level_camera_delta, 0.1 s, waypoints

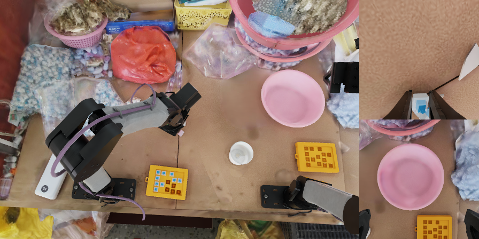R 409 543 288, 2 89 46, 100 0 -4, 90. L -13 827 273, 10 98 19, 49 -22 85, 15. Camera 842, 0 95 32, 100 0 0

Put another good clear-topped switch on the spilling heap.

R500500500500500500500 L500460499486501508495
